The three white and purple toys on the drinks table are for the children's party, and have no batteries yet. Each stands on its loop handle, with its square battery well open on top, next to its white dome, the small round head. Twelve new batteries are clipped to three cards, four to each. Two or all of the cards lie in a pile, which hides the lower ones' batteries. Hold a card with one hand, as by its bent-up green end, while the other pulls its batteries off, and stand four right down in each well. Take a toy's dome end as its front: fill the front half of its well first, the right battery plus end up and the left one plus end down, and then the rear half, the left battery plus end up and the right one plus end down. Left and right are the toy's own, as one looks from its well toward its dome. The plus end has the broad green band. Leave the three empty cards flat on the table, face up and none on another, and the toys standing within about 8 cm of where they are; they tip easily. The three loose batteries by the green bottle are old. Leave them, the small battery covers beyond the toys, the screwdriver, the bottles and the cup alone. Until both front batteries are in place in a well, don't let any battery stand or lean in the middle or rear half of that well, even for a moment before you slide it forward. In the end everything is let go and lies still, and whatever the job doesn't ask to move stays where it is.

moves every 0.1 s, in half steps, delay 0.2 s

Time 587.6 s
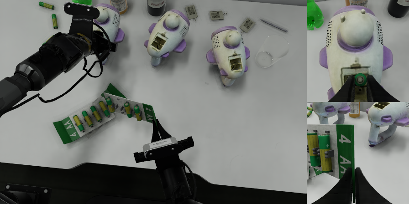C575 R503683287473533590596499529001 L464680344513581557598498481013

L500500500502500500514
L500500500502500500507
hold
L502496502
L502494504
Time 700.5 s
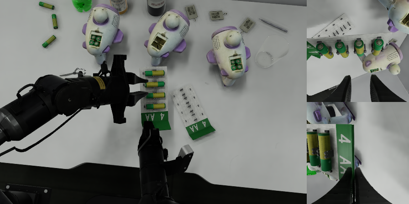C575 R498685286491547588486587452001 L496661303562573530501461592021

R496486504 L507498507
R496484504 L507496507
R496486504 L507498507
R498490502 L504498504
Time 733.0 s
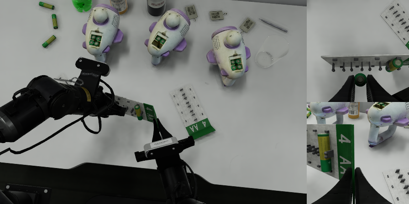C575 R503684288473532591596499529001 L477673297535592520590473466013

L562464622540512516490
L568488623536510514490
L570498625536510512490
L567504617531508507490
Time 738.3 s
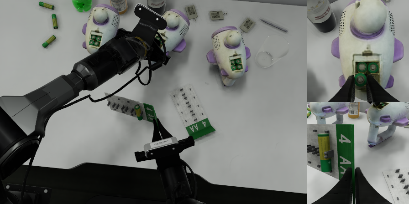C575 R503684288473532591596499529001 L501680341528581552585504448015

hold
L500496502
hold
hold
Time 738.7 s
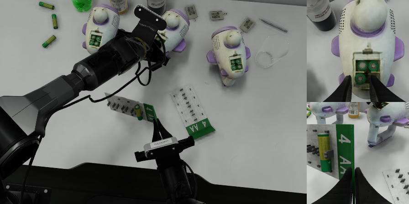C575 R503684288473532591596499529001 L501680341528581551585504448020

L497480494
L494464487
L486442461494498497500
L477424438485496494500
L468428397471492489500
L465440367460490486500
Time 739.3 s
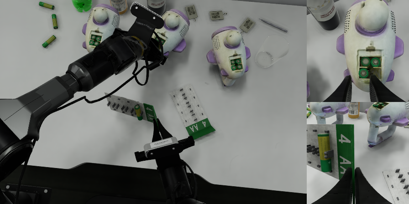C575 R503684288473532591596499529001 L498675338527582551586503449020

L465468345452488483500
L466488337448486482500
L475512348450486483500
L482528359454486483500
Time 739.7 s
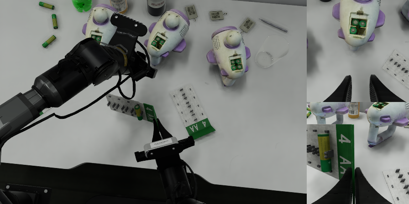C575 R503684288473532591596499529001 L492666319529589536589488457019

L494538396466490488500
L504542425477494491500
L512524462489496491500
L512506483497498492500
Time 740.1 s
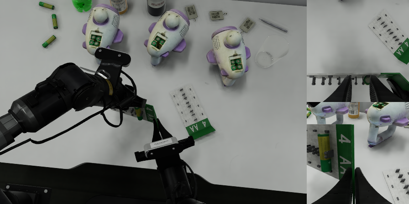C575 R503684288473532591596499529001 L487671298532593516591474468019

L511494495501498494500
L512492497501500494500
L510492497
L510492497
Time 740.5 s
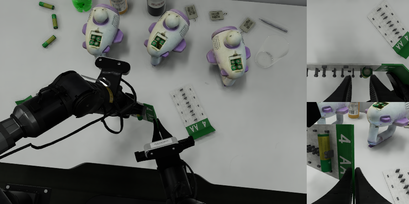C575 R503684288473532591596499529001 L487673295533593514591472471019

L508494497
L506496497
hold
hold
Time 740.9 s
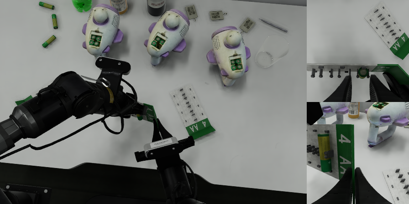C575 R503684288473532591596499529001 L488673295535592515591470471019

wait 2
L506514499
L512526501
L514536498
L514544496
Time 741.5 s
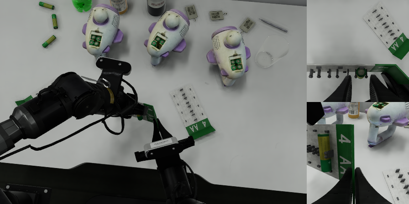C575 R503684288473532591596499529001 L489673295536592515590469470019

L509542495
L508536495
L504524498
L502516498
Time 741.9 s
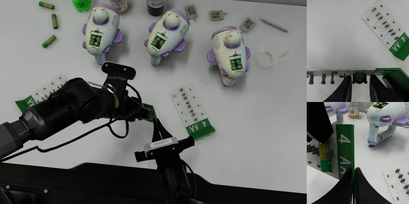C575 R503684288473532591596499529001 L491678294536592515590469469019

L500512498
L500510498
L500510500
L500510500
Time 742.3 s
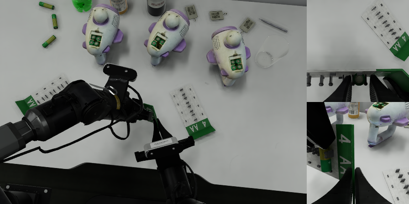C575 R503684288473532591596499529001 L492679294537592515590469469019

L500508500
L500506500
hold
hold
hold
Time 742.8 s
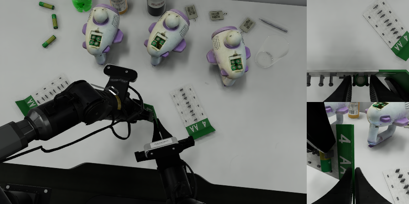C575 R503684288473532591596499529001 L492680293536592515590470470019

hold
L500500500500500500480
L500500500500500500480
L500500500500500500488
L500498502500500500488
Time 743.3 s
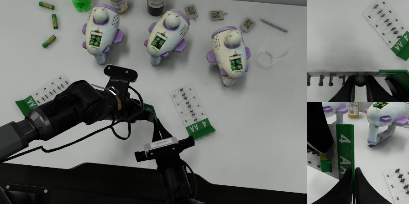C575 R503684288473532591596499529001 L492680293536592514590470470012

L500500500500500500488
L498498496
L495496491
L492494485
L489492477
L481466476
L475442475502504502490
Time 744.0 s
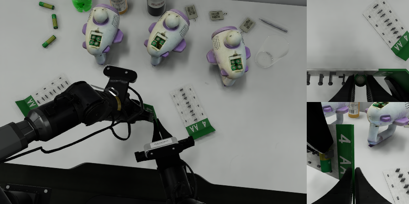C575 R503684288473533591596499529001 L491680293536592515591469471012

L483414514519510506490
L498394555537514510490
R512488503490500503499 L518404605550518513490
R525478503482500504499 L531424633554518514490
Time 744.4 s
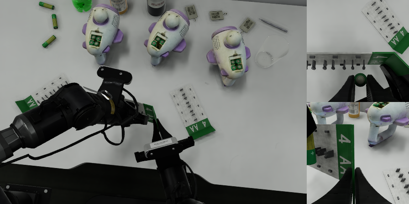C575 R503684288473533591596499529001 L489672292535592517590472468012

R558476500470498505499 L541464650550518515490
R586482494464498502499 L544494656544518517490
R614494489460500502499 L543514650538514514490
R625502484460500502499 L542522638533512510490
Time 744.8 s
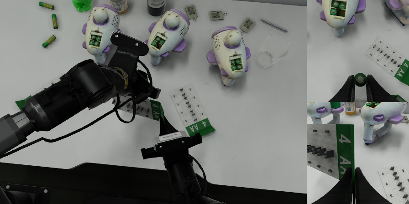C575 R509680289473540587596505527001 L496663312532587537588487454012

R630512477462506506499 L532524609525510505490
R628516474466508506499 L524520586518508502490
R625522470469514508499 L512506551512504501490
R625526468469518510499 L503492528508502501490
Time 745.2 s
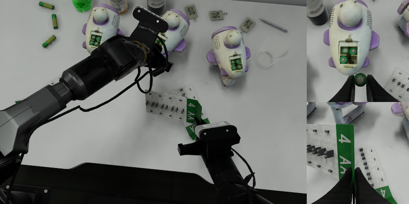C575 R532680287476557579597514520001 L503669332530583547585498448012

R621532464469524513499 L500484516506502501490
R617534463468528518499 L499482512506502499490
R607538464466528524499 L497486510
R599540467467528528499 L495488509
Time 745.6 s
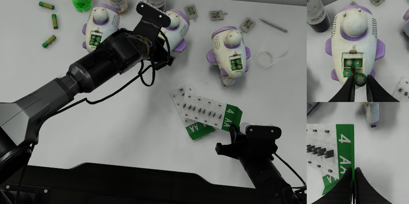C575 R555684283484568571597522501001 L504671336530582548585500447012

R581542473470524536499 L497488506
R570542482471522544499 L499490506
R555544490475518549499 L498490504
R544544495478516555499 L500492502
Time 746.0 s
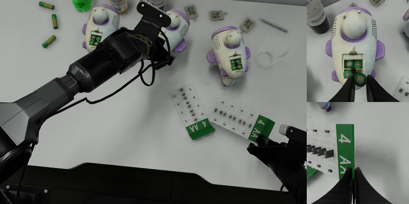C575 R573691278487579560591534475001 L504671336531582549585500447012

R530546497484510554499 L500494500
R520544500488506554499 L500494500
R508536501493500543499 L500494500
R500528504496498537499
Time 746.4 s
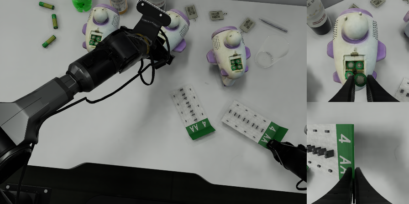C575 R582701276470581551574553458001 L504670337530582549584501446012

R496524504500496522499
R492524505503496512499
R492520505505494506499
R495516507504496504499
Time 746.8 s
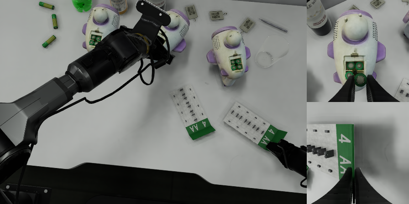C575 R583707275458577548563563454001 L504670337531581550584501446012

R496512504
R498508504
R496504504
R496500504
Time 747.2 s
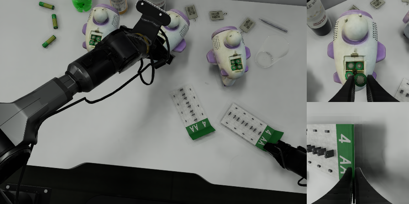C575 R583710275456576547563564456001 L504670337531581550584501446012

R496498504
R496498504
R496498504
R496496504
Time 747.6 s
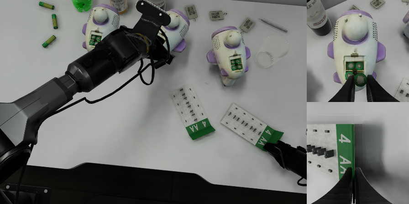C575 R583711275456576547563564456001 L504670337531581550584501446012

R496496504
R496496504
R498496502
hold
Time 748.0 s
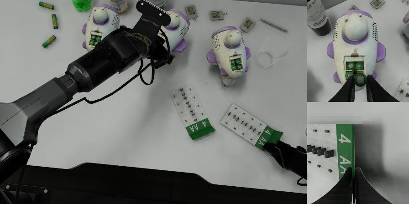C575 R583711276456576548563564456001 L504670337531581550584501446012

hold
hold
hold
hold
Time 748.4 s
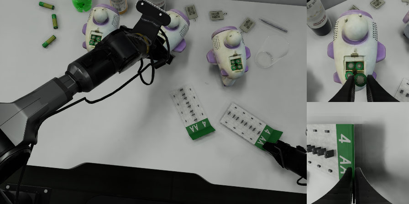C575 R583710276455575548562565457001 L504670337531581550584501446012

R500500500500500500514 L505502506500500500504
R500500500500500500509 L509504511
R502498498500500500505 L507508509
R504494496 L503518506
R509484489 L500528500
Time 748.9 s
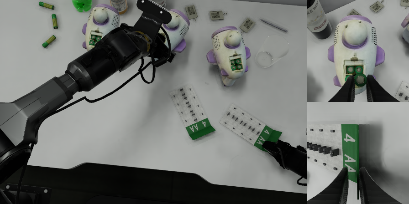C575 R583710276455575548562565457011 L505668338532580551584500446013

R514476484 L500530500
R522462477 L500534500
R525454471 L498538498
R523442471 L496542498496500504500
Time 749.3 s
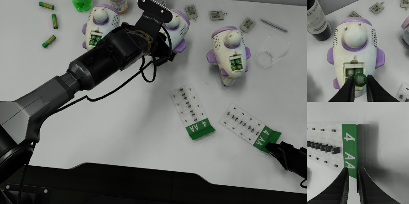C575 R584708274455575549562566456010 L505669339532580551584500446013

R521434471 L494542499496500504500
R512452481 L492538497496498504500
R505474489 L491534495496498504500
R500492496 L491530495494498503500
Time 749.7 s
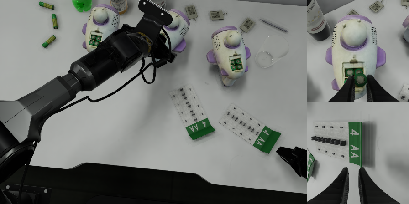C575 R588699270455575549562566457010 L505671339533580551584501445013

R502496498 L493528493
L495532494
L495538494
L498544496
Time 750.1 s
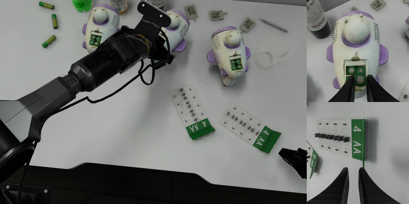C575 R588697269454575548562566457010 L504673339532580551584501446013

L498550498
L498544498
L496534496
L495526494
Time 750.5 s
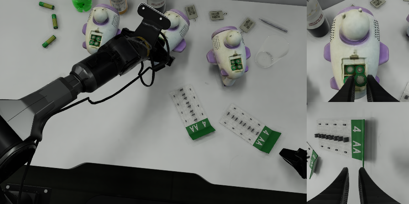C575 R589697269455575548562565457010 L504676339533580551584501445013

L495524494
L496522496
L496522496
L496520496
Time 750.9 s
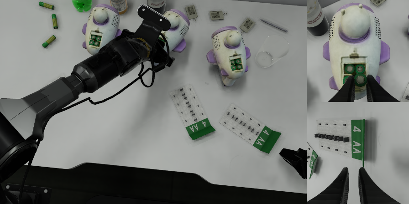C575 R589697269455575548562565457010 L504677339532580551584501446013

L498514496
L498510496
L498506498
L498504498
